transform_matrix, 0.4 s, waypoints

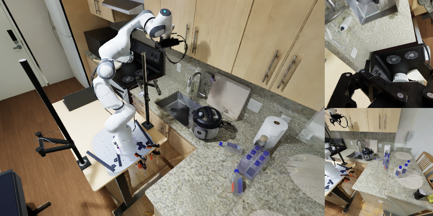R 541 151 844, 35 35 -87, -87 47 -16, 88. Camera -324 -783 1353, 50 56 -66, 74 -67 0
matrix: -0.352 -0.869 0.347 0.541 -0.809 0.469 0.355 0.151 -0.471 -0.155 -0.868 0.844; gripper: 0.088

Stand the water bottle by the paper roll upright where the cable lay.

matrix: -0.697 -0.662 0.274 0.488 -0.399 0.677 0.619 0.011 -0.595 0.322 -0.736 0.847
